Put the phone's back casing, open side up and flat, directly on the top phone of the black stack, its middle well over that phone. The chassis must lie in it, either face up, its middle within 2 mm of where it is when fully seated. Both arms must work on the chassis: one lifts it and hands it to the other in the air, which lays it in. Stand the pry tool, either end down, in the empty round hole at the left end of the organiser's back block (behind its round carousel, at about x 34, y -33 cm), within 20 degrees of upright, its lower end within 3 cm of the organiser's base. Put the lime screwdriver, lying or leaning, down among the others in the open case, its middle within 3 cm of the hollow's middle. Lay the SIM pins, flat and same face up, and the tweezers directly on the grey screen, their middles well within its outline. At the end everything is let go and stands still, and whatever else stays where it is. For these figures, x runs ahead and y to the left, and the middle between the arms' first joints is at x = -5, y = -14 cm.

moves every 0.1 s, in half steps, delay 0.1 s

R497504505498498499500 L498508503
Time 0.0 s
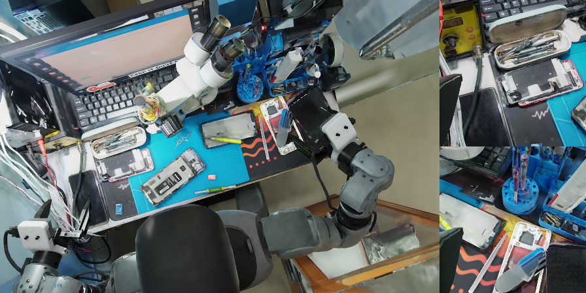C588 R548661268445559559575503566082e569658209 L419665224506558581600495496082e440663167

R494510508497496498500 L496516509497502498500
R486524520493490493500 L493542520492506497500
R480534528491486489500 L491562526487508498500
R465548529488472479500e522468535 L515590528480524503500e508496489
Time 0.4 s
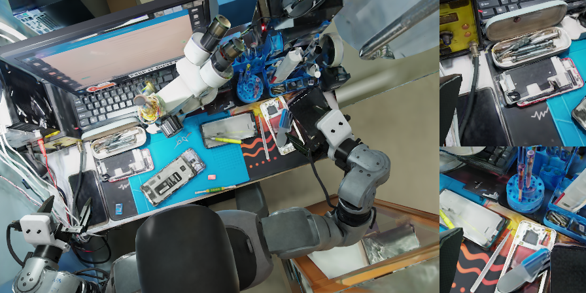C588 R545665270443563553571504570082e571656212 L419671227510560579599492494082e440664167

R451556524485462472500e525460545 L538608527476538510500e507492483
R429558503485444470500 L577610516477558511500
R422558489488438469500 L600602505482570512500
R420554468491430474500 L617592487486576512500
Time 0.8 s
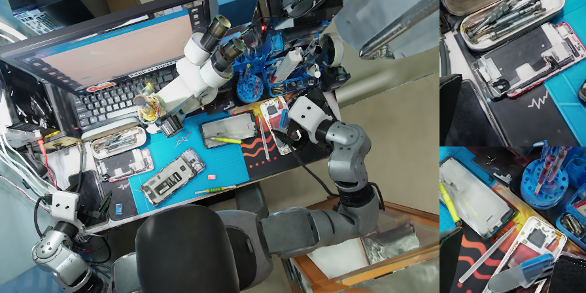C588 R535675272444577531547499588082e573651220 L429690229527572564594494467082e442663164

R420548458495426479500 L627584480492580511500
R421544446498424489500 L621568475499572509500
R418538439499420494500 L609556474503564507500
R419534428498422506500 L578536480504546505500
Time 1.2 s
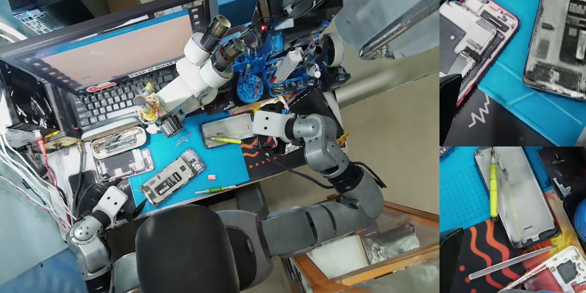C588 R520683263443582502504500600082e573648227 L449703225546576546572497431082e445661161

R422530420496422512500 L555522485503532502500
R434524427494434515500 L529510491502516501500
R445516436496444517500 L515504496500508500500
R466510454496462512500 L507500497
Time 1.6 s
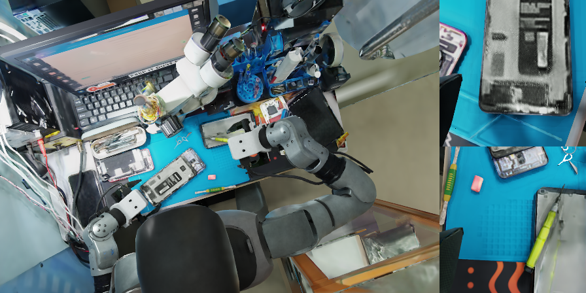C588 R508687250441576475463502593082e571650232 L455706223551576540563499422082e445661160

R479506471499474509500 L504498498
R488500489499486504500e498494513
R493498500500494503500e499490512
R496496502
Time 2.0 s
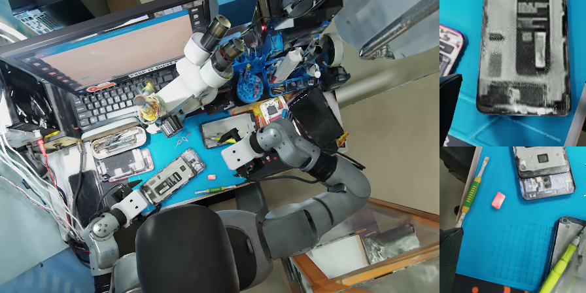C588 R506688246442575467452502588082e569652233 L455706223551576540563499422082e445661160

R494494501
R498494503
R498494503
R498496503
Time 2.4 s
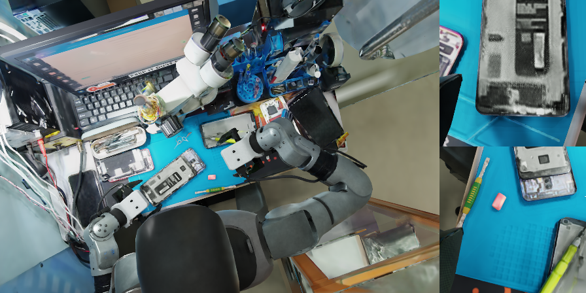C588 R506688246442574466453502588082e569651233 L456706223551576540562499422082e445661160

R498496503
hold
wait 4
L500512500
L498522499
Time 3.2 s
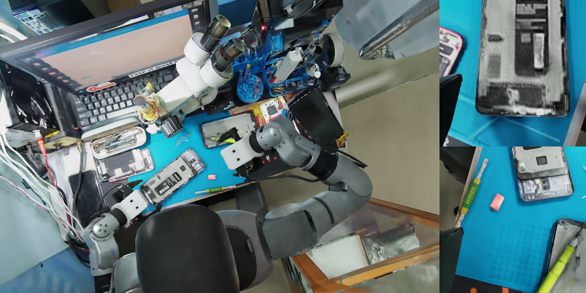C588 R506688246441574467452501588082e569651234 L456706223551576540562499421082e445661161

L498538496
L498546499
L500538500
L500524500
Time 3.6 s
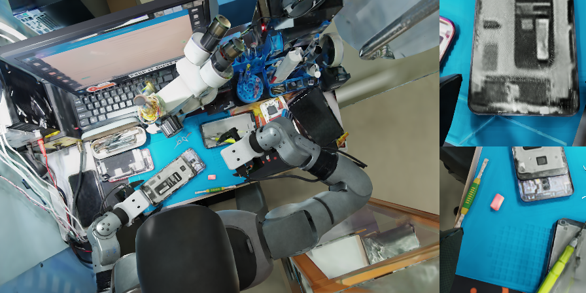C588 R506688246441574467452501588082e569651234 L455713222551577539562499422082e446662161

L502510501
Re502490504 L500504503
Re502490504 L502502504503498500481
L500502503503498500481
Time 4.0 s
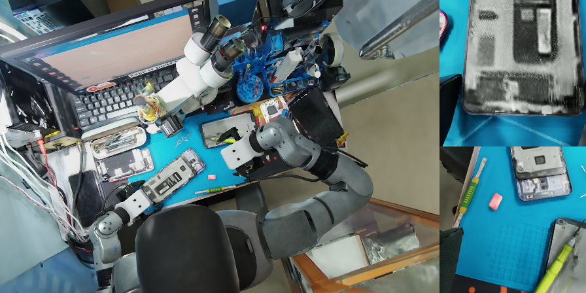C588 R506687247441574467452501588082e570650234 L455714222551577540562499422073e446663162

L502502501501500498490
L500502500500500500491
L500502500498498499491
hold
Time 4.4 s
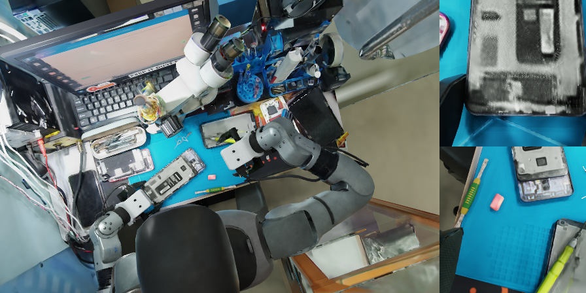C588 R505687246441574467452501588082e570650234 L455714222551576540562500421073e446663162

hold
R490506500501498498500 L500496500
R480510498502498497500 L500490500
R454522492506496492500 L502478501
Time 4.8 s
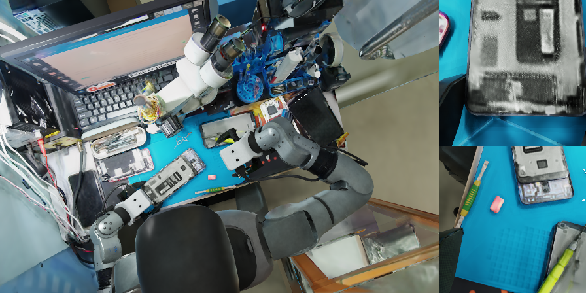C588 R503688246441574466451501587082e567651237 L455714222551576540563499422073e446663162

R434530485508494489500 L505466503503502500490
R422536482509492484500 L528462522512510486490
R426544480508492481500 L551466539520518475490
R447538485506494485500 L555474539521518473490
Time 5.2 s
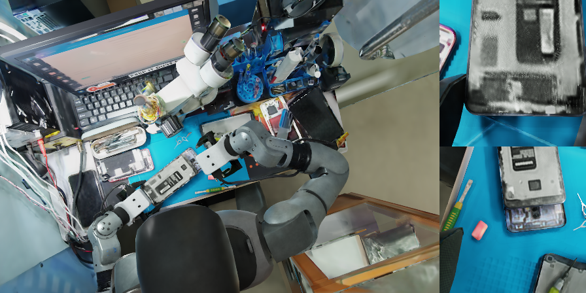C588 R489691243447578467446499584082e557657244 L458709226556571542560500420073e446663162

R470532491505498486500 L551484529516516477490
R488518499503502492500 L531490515508510486490
R493506503 L517494507506506492490
R498502506 L507494500
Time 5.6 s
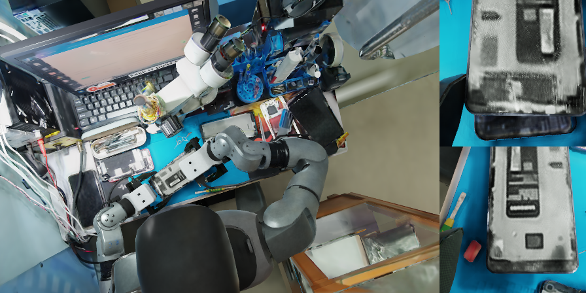C588 R485695242452581467445502584082e550660248 L464707229565564542555499416073e446666165

R497500505 L506494502
R497500505 L505494503
R496498502 L503494502
R496498502 L504494501
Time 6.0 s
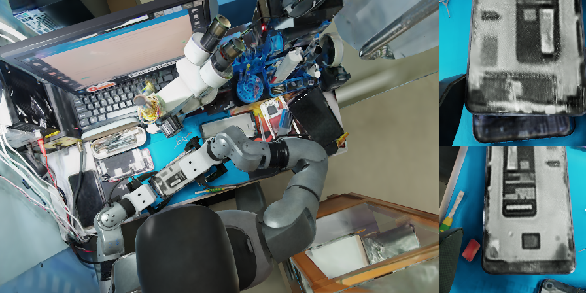C588 R485696242452581467446501584082e550660248 L465707229566563542554499416073e446666165

L502496501
hold
hold
hold
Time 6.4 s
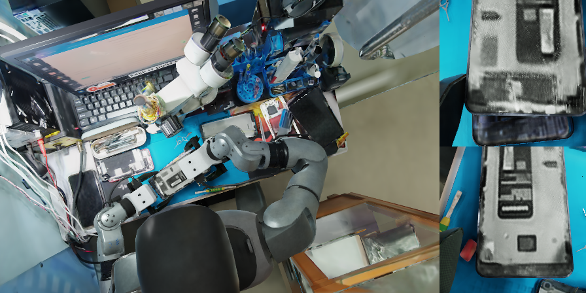C588 R485696242452581468446501584082e550660248 L465707229566562542554500416073e446666165

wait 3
R500510500501500498500
R502518501
R500530503502498497500
R502538504
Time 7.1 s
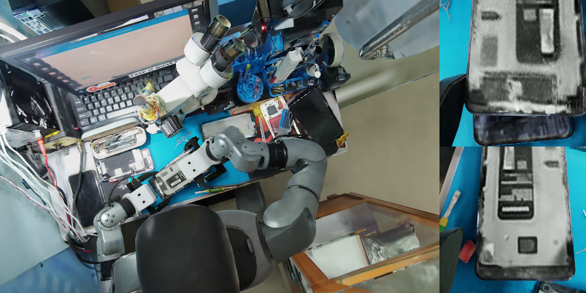C588 R485698242452582469445500584082e549660248 L465706229566562542554500416073e446666165

R502530501
R503520500
R501510498
R503506500
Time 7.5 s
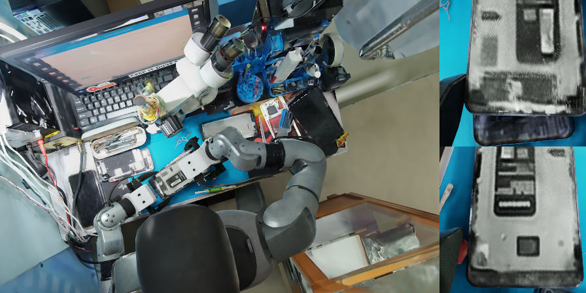C588 R485701242453582469445500583082e549661247 L465706229566562542554500416073e446666165

R503504500500502500480
R503504500498502499480
R502504501500502500489
R502502501500502500490
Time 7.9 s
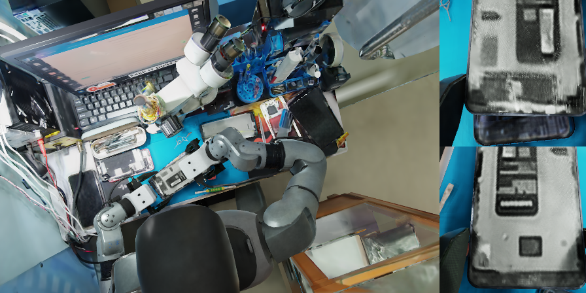C588 R485701242453582469445500583073e549661247 L465706229566562542554500416073e446666165

R502502501500500500490
hold
hold
hold
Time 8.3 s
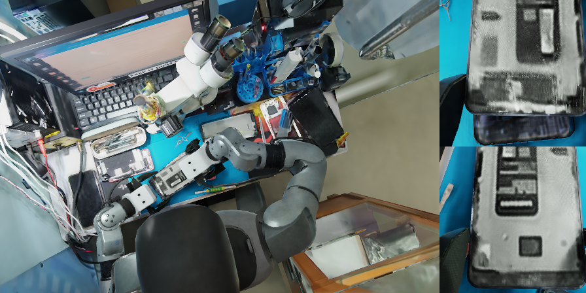C588 R485702242452582469445500583073e549661247 L465707229566562542554500416073e446666165

hold
L502500501500500500514
L502500501500500500510
L500500500499500502507
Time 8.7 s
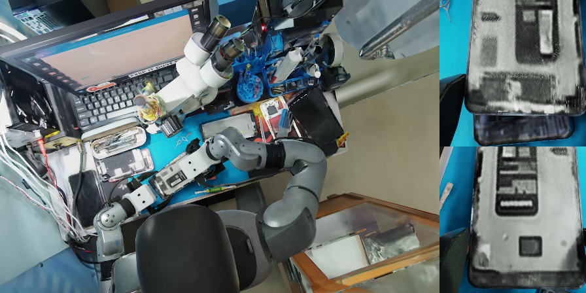C588 R485702243453583469445500584073e550661247 L465706229566562542554500416081e446666165

R498498496
R498498496
R497498498 L498504499
R497498498
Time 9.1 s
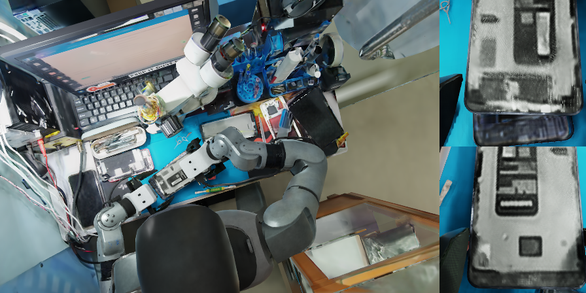C588 R485702243453583469445500584073e550661247 L465706229566562542554500416081e446666165

hold
L493496495
L487490494
R497502500500498500490 L480478486499494502500
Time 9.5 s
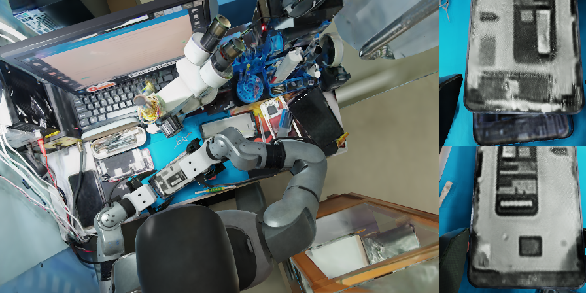C588 R485702243453583469445500584073e549661247 L464706229566563542554500416081e446665164

R493506503500496500490 L476468478499488502500
R487518505498490499490 L481468479498482503500
R483526507500484497490 L485474487498480503500
R487524508500486497490 L492484494499486502500
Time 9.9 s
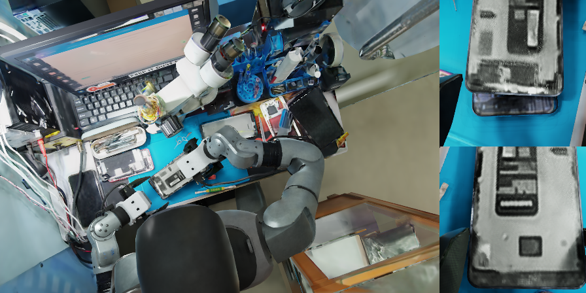C588 R482704243454582466441500580073e547661248 L461701225561565546561499420081e447662161

R494520505500490497490 L496492499499494502500
R498512503
R498506503
R499502504
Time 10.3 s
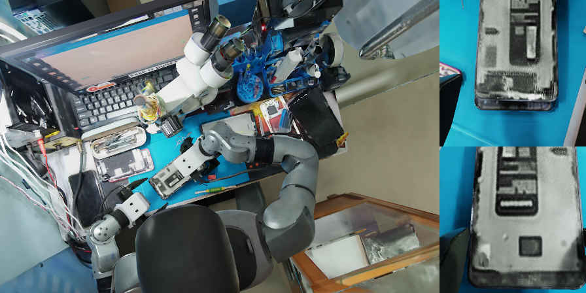C588 R482707243457582463437502578073e545662249 L461700225559565547563499422081e448661159

hold
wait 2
R499500502
R497500500
R497504500
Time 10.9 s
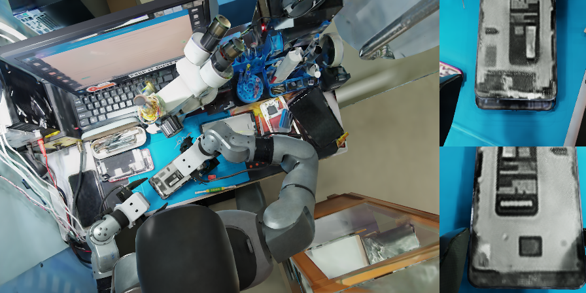C588 R481707243457583464437501578073e545662249 L461700225559565547563499422081e448661159

R498508499
R498512499499500502490
R498512499
R500514497496500502490
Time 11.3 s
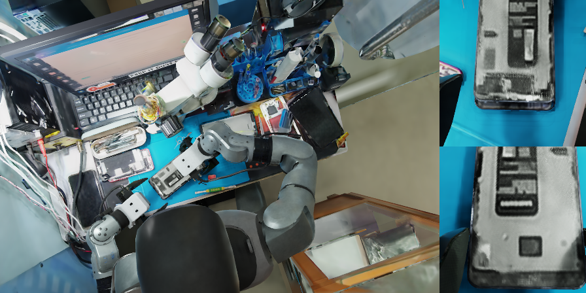C588 R481708244457582463437501578073e544662248 L461700225559565547563499422081e448661159

R498512496495500504490
R496512495494500505490
R495510494494500508490
R495508494494502508490
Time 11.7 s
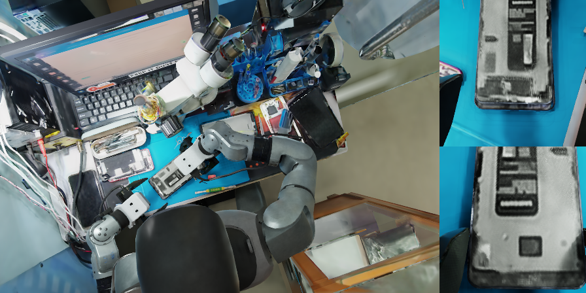C588 R481710243455581462436501577073e544663248 L461700225559565547563499422081e448661159

R495504494494502505490
R496502495495502504490
R498500496
R500498497
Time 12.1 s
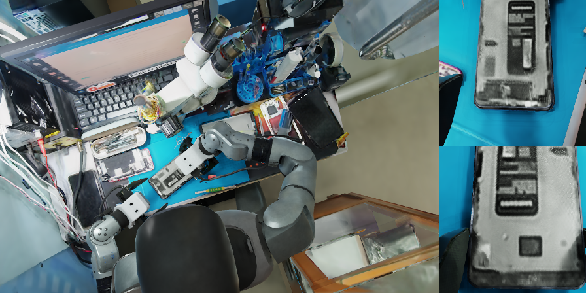C588 R480711243453579461437501577073e544664247 L461700225559565547563499422081e448661159

hold
hold
hold
hold
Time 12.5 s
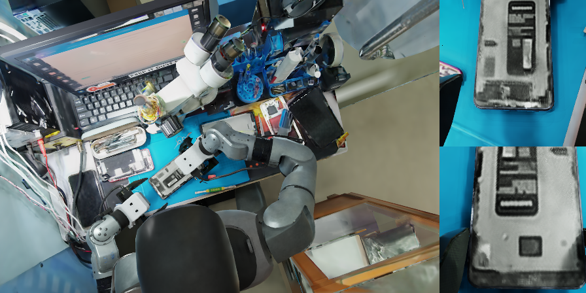C588 R480711243452578460437501578073e544664247 L461700225559565547563499422081e448661159

hold
R501500498500500500514 L509514511495500507489
R498500499500500500509 L519526521490500515489
R500504500499500502507 L530546534484502523482
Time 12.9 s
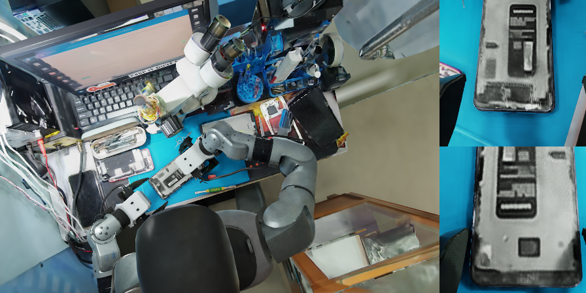C588 R480711243452578460437501578080e545664247 L462702227557568546563499422071e447663162

R501508498 L538558537479500527487
R500512500498500503500 L527556521482500519481
R500516500 L513550502489500509487
R501516498498500503500 L500542490496500502494
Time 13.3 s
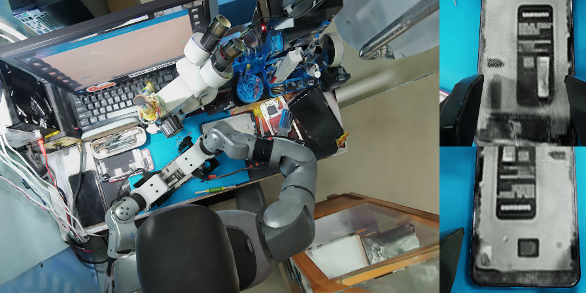C588 R480712243451577460437501578081e545664246 L466711231549578538563499422047e445668168

R501514498 L494534491
R501510498 L492526487
R501506498 L487526484
R500504497 L486526482490496503500
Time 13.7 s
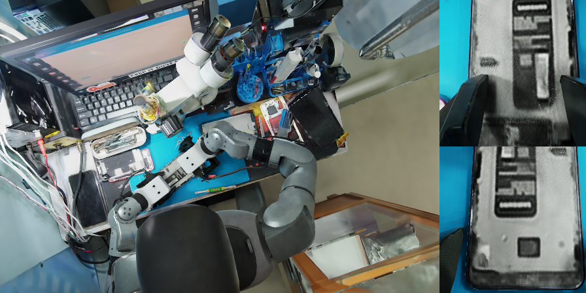C588 R480713243450576459437500578081e545664246 L467712232552575541560503420047e446667167

R500504497 L486526482489494505500
R501504498 L486524482488494506500
L486524482488494506500
L486524482487494505500
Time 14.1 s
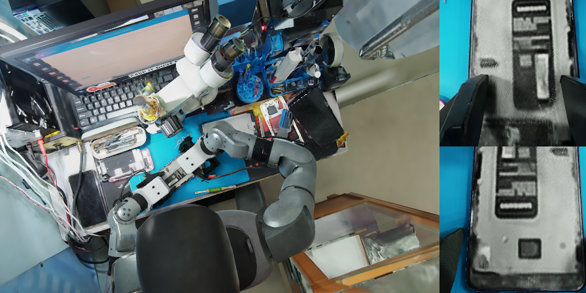C588 R480714243450576459437501578081e545665245 L467712232552575542560503420047e446667167

L486524482487494505500
L486526482487494505500
L486524482489494505500
L489520487488494506500
L491516491488494506500
R500500500500500500484 L495502497487494505495
R500500500500500500484 L499488502489496505495
R500500500500500500489 L499460502492496504495
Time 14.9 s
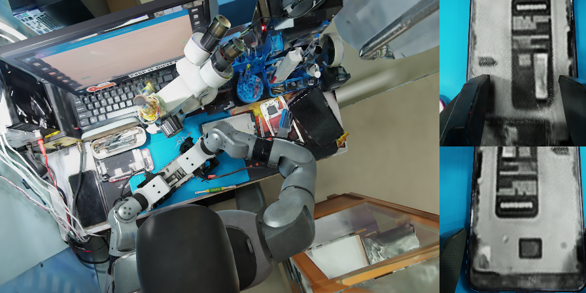C588 R480714243450576459437501578077e545665245 L466712231549578539563499422043e445668168

R500500500500502500489 L502434501
R500492500500500500489 L502430504506500499500
R500486500 L499442504508498499500
R504472501 L499454504513498492495
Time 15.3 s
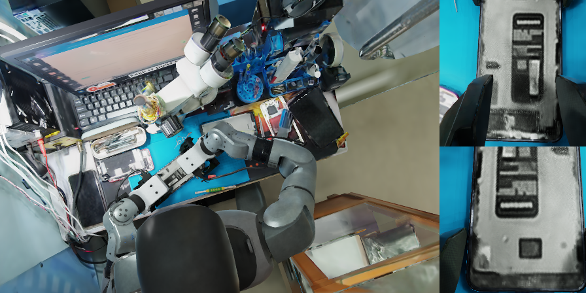C588 R480714242450577459437501578077e545664246 L466702231549578540563500423040e444667168

R507460505 L501458506516498484495
R533454519498502503490 L501464508518500481495
R557452530 L499470512519502479500
R588460555499520504490 L517486522512516479500
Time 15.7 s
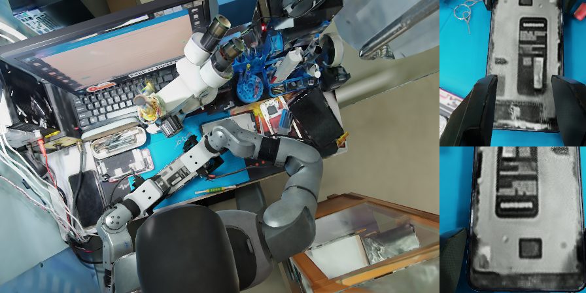C588 R487708246451578460439502579077e552660245 L466696232556568547564500423034e445667167

R602464570501534506490 L536494533506528477500
R615470577501546506490 L564498541500542483495
R615470577503548510490 L584498540496548488495
R621472571504552508490 L595498535497550500495
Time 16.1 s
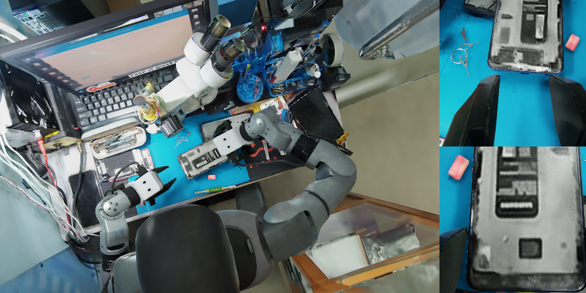C588 R509705256444578471460504591077e565652239 L475693240572560536546498411029e443671178

R625470566506552509490e548458446 L597500529499548512500
R632466557507556507490e540458443 L594506527498544520500
R637462556508558506490 L590514525496540527500
R643458547509562501490 L582528526496536537500
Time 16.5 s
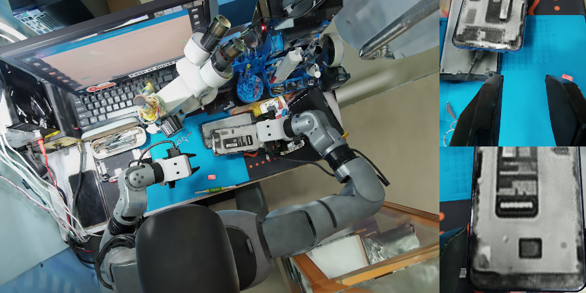C588 R534703263437577491492505600077e574644228 L492692246574566516519502402027e442674201

R644460543510568503490 L575538529496534544500
R642470535510574503490 L560548533496530554500
R641476533512580501490 L548554536497526559500
R640490523510586500490 L527552539497520559500
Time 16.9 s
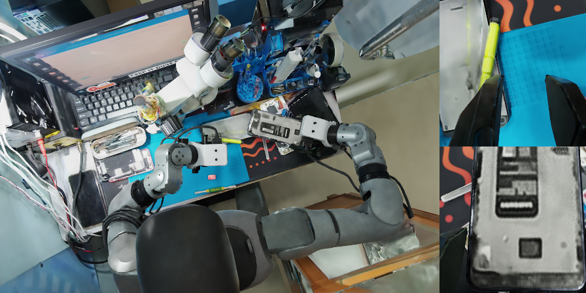C588 R558700266439577519535504594077e577639219 L505698252554584501497503400027e450670222

R640502513507590500490e501514454 L512548543498514558500e565444578
R612512508506574499490e497524466 L498536540500508549500e554448558
R588516504502556497490 L497526532499506539500
R553516501501528496490 L495516524500502527500
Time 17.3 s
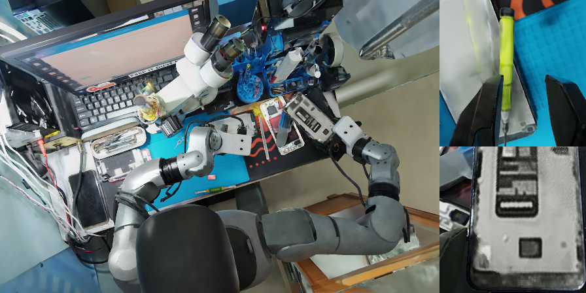C588 R576703267453576545572503570077e577642214 L507706257527596495489498401027e460662234

R533518502502514497490 L497504522504502518500
R518516498501504496490 L497498518505502511500
R515514493 L500492517505502503500
R515506493 L502490514
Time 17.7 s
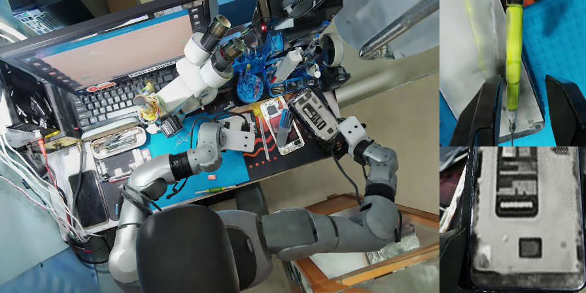C588 R578706268456575549575501566077e576645214 L506708258520598495489497401027e463660235

R515504493 L502488514506502502500
R514502490 L501488516506500502500
R514502490 L501488516506500502500
R511502491 L502492511
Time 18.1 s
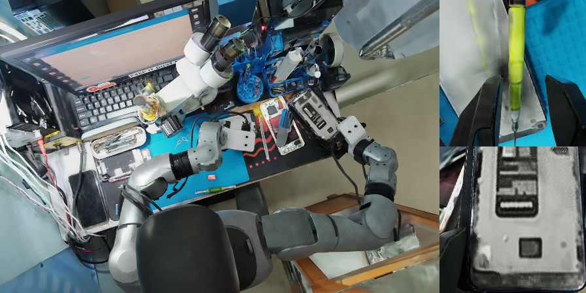C588 R578706269456575550575501566077e576646214 L506707259520598495488498401027e463660236

R511502491 L501494508
R510502493 L501496506
R509502494 L500496503
R508502496
